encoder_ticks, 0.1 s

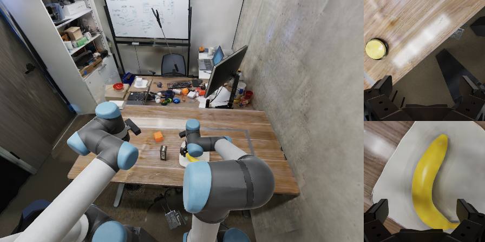R joints -174 -75 117 -131 -90 -26, 486 -70 81, -1 0 -100, 51 -86 0, 85. L joints -204 -116 115 -88 -90 19, 332 249 317, -1 1 -100, -68 -73 0, 85. Camera -49 -33 979, 68 3 -74, 5 -100 1
64,1195,3376,553,1024,1757,85,-274,728,3357,1042,1025,2260,85

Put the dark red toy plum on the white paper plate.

64,1193,3371,560,1024,1757,85,-274,728,3357,1042,1025,2260,85
